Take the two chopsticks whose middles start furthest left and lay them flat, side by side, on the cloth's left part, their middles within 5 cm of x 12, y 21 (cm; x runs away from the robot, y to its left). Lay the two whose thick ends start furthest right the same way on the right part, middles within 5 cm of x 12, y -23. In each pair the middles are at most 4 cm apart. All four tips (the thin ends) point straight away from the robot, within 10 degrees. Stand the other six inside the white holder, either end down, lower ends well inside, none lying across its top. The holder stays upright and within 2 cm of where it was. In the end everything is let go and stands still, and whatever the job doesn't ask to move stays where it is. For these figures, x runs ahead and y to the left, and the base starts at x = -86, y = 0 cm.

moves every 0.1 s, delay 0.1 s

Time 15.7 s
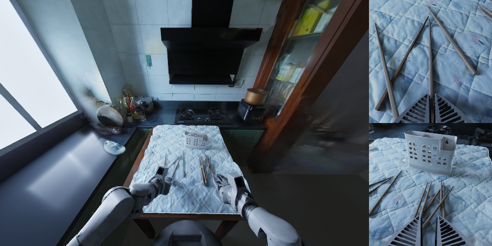C533 R545642330481556581597500523020e561582177 L477669339522577560594500466005e408593224 E500533

L500479501
L501469500e499500504
L501464500e500501506
L499477502
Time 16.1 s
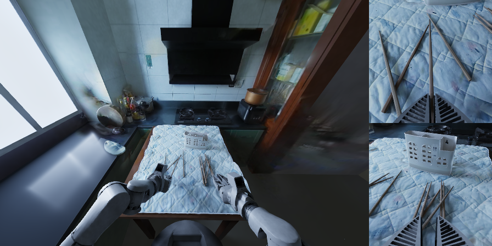C533 R545642330481556581597500523020e561582177 L477661339522577560594499467005e408593224 E500533

L501491502
hold
hold
hold
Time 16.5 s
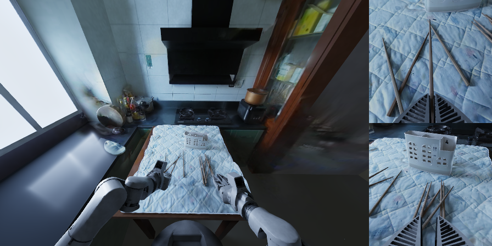C533 R545642330481556581597500523020e561582177 L477657339522577560594500466005e408593226 E500533

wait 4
L502493502504505505495
L505485504509511510495
L505481508511513512495e469478523
L504481510511513512495e471476528
L502480513511513513495
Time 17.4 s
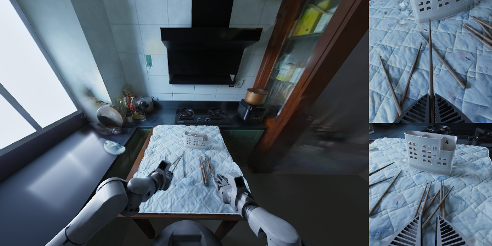C533 R545642330481556581597500523020e561582177 L480651341521572566586518452005e400588234 E500533

L502479514510513513495
L504479514510513514495
L503479515510513515495
L503478517509512514495e491480541
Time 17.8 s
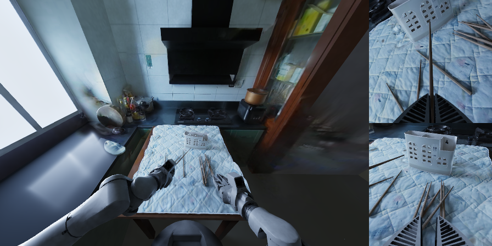C533 R545642330481556581597500523020e561582177 L482644344521567571573537442005e395581245 E500533

L502477519509512514495e493478543
L501476521510512515495
L502475521510511516495
L503475522509511515496
